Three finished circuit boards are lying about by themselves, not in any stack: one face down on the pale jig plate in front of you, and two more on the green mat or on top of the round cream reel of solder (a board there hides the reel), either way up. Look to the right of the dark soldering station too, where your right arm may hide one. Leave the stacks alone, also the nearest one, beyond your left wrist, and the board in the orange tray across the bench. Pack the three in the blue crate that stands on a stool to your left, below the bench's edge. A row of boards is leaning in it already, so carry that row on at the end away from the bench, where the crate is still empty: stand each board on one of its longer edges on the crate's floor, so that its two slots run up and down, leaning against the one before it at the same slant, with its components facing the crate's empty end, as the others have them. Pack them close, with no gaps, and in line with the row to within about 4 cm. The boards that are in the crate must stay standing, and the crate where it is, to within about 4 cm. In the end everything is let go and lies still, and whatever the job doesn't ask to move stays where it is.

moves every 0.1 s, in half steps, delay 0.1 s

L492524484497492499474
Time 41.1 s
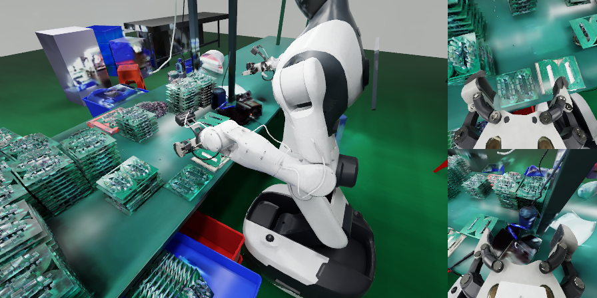C538 R527608581408529526527501596121e626632514 L461632426444556561574501567121e568620368

L483548466495486498474
L486554467496486496482
L486554467496486496500
L482558464496484496500
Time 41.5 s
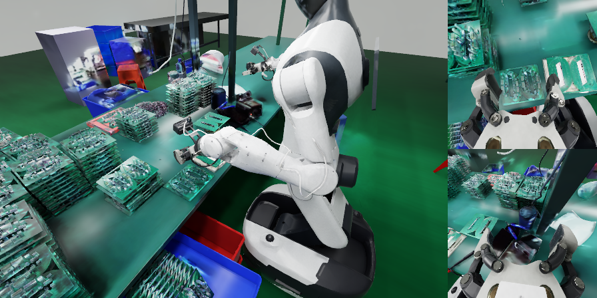C538 R527608581408529526527501596121e626632514 L458638421440558555569502572095e570620369

L485554465496486496500
L486554467496486496500
L483554466494486496500
L486550471496486496500
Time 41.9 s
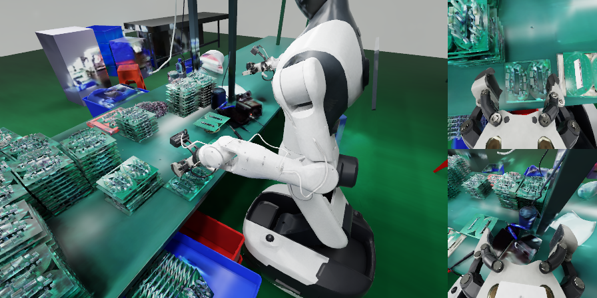C538 R527608581408529526527501596121e626632514 L455649414436561547561504579095e572621371

L490528485499492498500
L494524492
L493528490500498500500
L495530489
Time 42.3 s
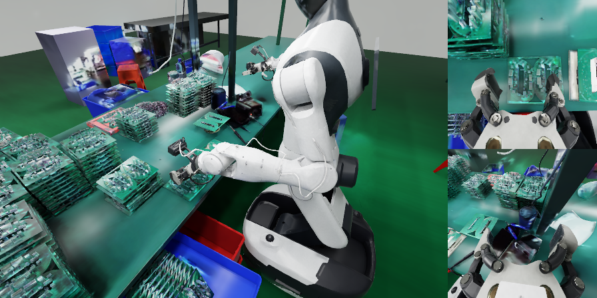C538 R527608581408529526527501596121e626632514 L452657409434563541556505583095e572621372

L495522494
L496518496
L496514496498498501500
L497512495
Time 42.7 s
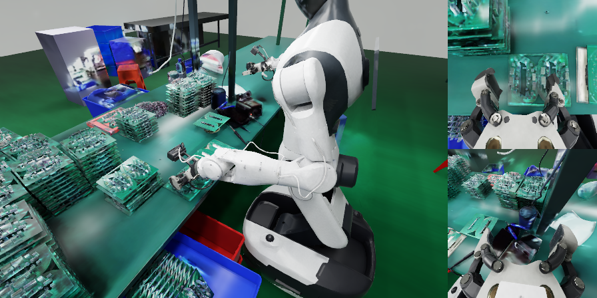C538 R527608581408529526527501596121e626632514 L452661408434563541556504583095e571621372

L497510499
L498510496
L496510497
L496508497
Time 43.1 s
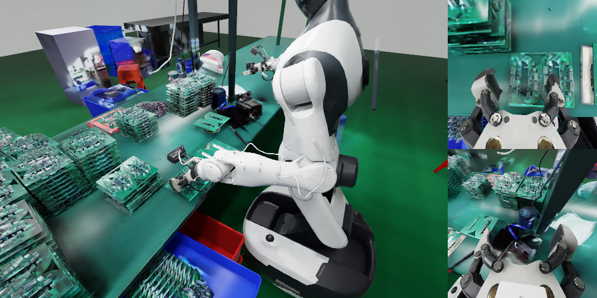C538 R527608581408529526527501596121e626632514 L451663407433563540555505584095e571622373

L497504499
hold
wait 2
L499504498
L499508498
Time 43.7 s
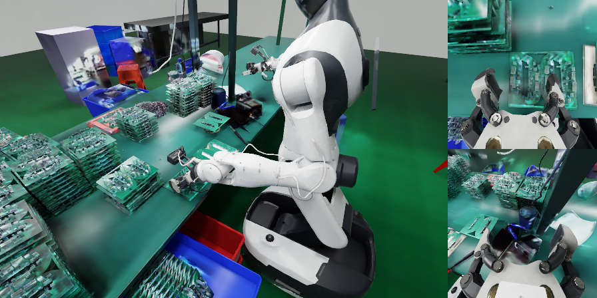C538 R527608581408529526527501596121e626632514 L451664407433563540555505584095e571622373

L498512496499500498500
L499508498
L499508498
L499510498
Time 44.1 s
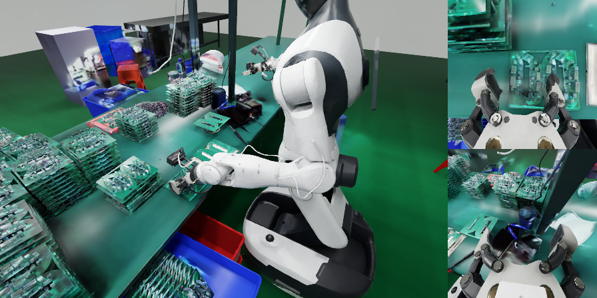C538 R527608581408529526527501596121e626632514 L451666406434563540555505583095e570622372

L499512498
L500506500
L500506500
L500510500
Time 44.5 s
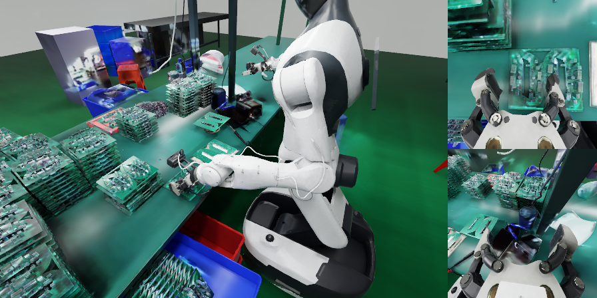C538 R527608581408529526527501596121e626632514 L450668406434563540555505583095e570622372

L500512500
L500508500
L500508500
L500510500
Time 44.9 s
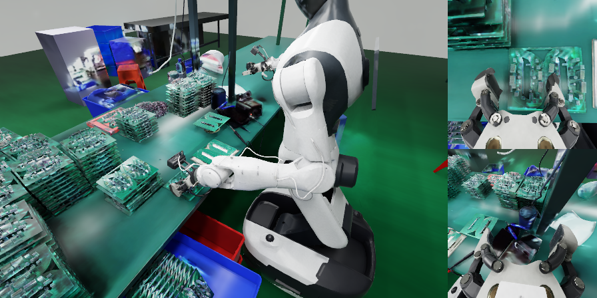C538 R527608581408529526527501596121e626632514 L450669406434563540555505583095e570622373

L500512500
L500506500
L500506500
L500510500
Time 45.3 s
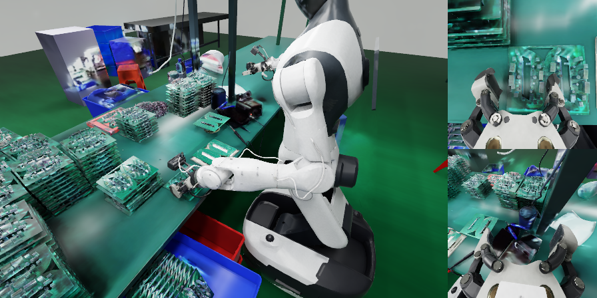C538 R527608581408529526527501596121e626632514 L450671406434563540555505583095e570622373

L501512502
L501508502
hold
hold
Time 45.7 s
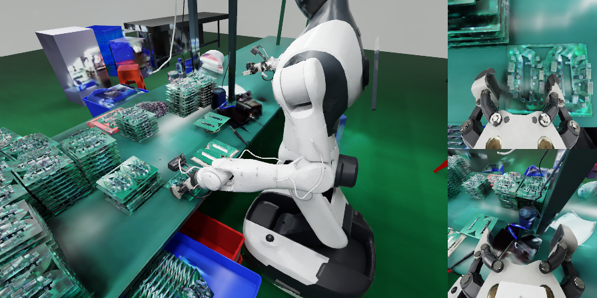C538 R527608581408529526527501596121e626632514 L450673406434563540555505583095e570622373

hold
hold
L499500498500498500460
L499500498500500500460
L500502500499500498460
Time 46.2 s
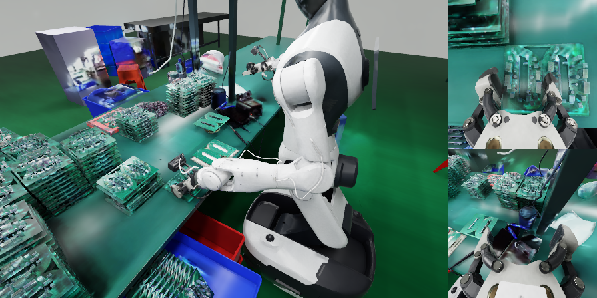C538 R527608581408529526527501596121e626632514 L450672406433563540555505584082e570622373

L500500500499500498460
L502500499500500500460
L502500499500500500460
hold
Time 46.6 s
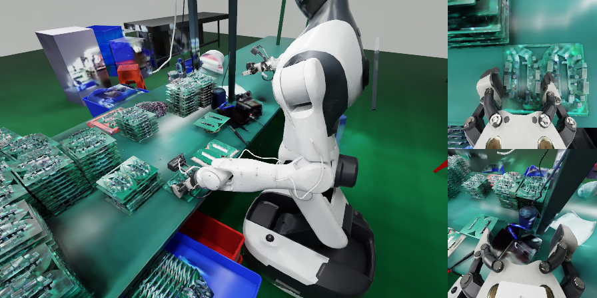C538 R527608581408529526527501596121e626632514 L450673406434564540555505583080e570622373

hold
hold
hold
L504474498504500503490
L506450495505500506490
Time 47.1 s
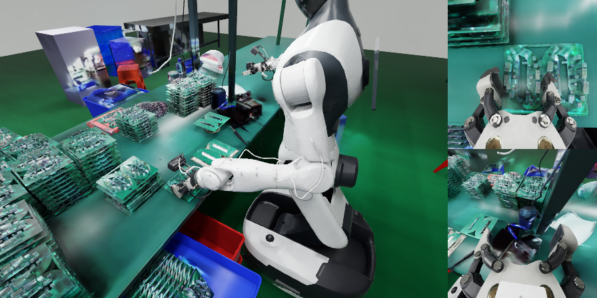C538 R527608581408529526527501596121e626632514 L451672406434564540555505583080e571622373

L515440481512492512460
L529448468517486512460
L541464453521480507460
L500500500500500500466
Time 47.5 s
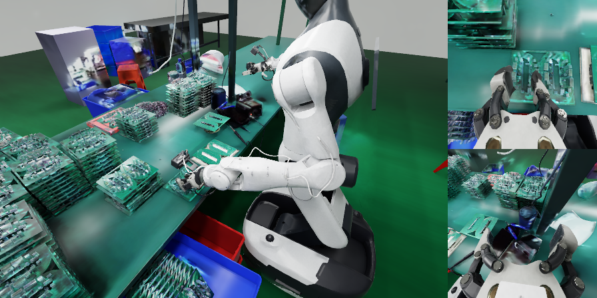C538 R527608581408529526527501596121e626632514 L455662402427555541549499587027e578619373

L500500500500500500482
L497482504507498505500
L505494488
hold
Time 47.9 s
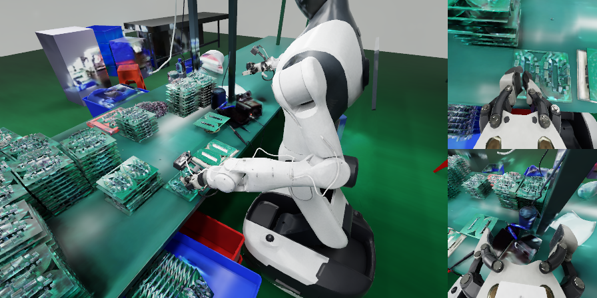C538 R527608581408529526527501596121e626632514 L456661401426553541548498588000e580618374

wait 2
L496500504500500500540
L494502505497502499540
L492504506496502497540
L494504505496502497540
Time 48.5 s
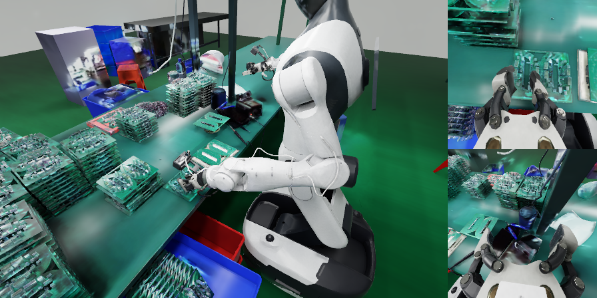C538 R527608581408529526527501596121e626632514 L455661401426554541548498588029e580619374

L492504506497502499540
L492506506497502499540
L490508507496502497523
L492506506497500499510
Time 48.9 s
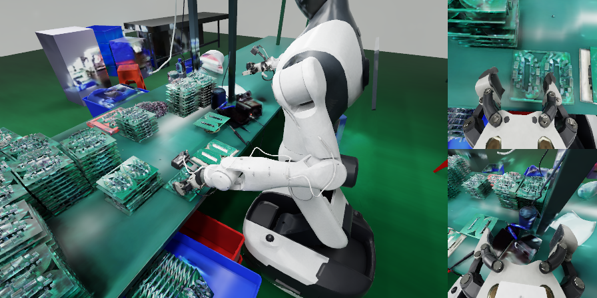C538 R527608581408529526527501596121e626632514 L454662402428556541549500587088e578619373

L492504506497500499500
L493506508
L491506509496502497500
L494506505
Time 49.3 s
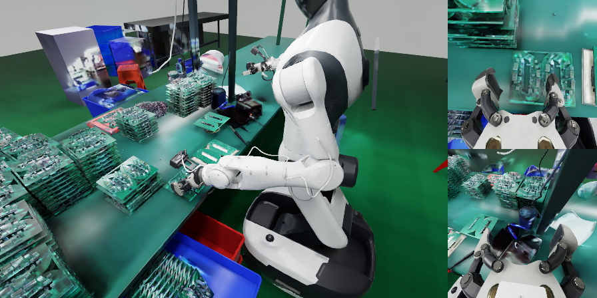C538 R527608581408529526527501596121e626632514 L452663403429558540549501587094e576620374

L492504506
L492506506497502499500
L490506507496502497500
L494504505
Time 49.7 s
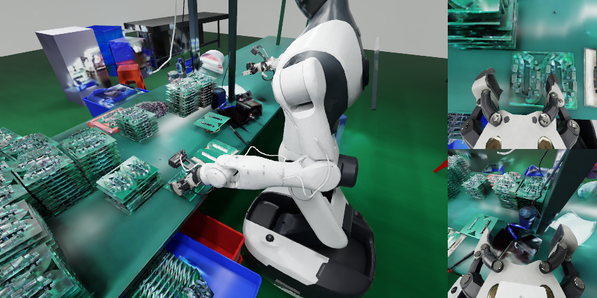C538 R527608581408529526527501596121e626632514 L451664404429559539550502586094e574621374

L494504505497502499500
L492506506
L490506507496502497500
L494506505
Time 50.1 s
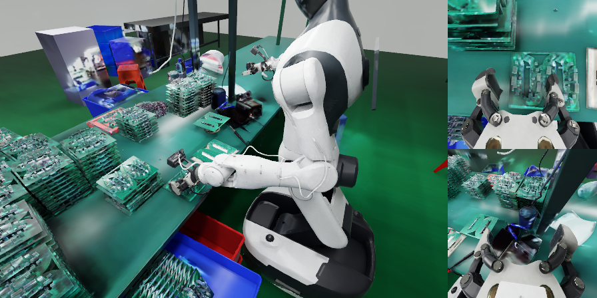C538 R527608581408529526527501596121e626632514 L450665405430560539551504586094e572622373

L492504506
L494508505497502499500
L492508506
L496510504497502499500
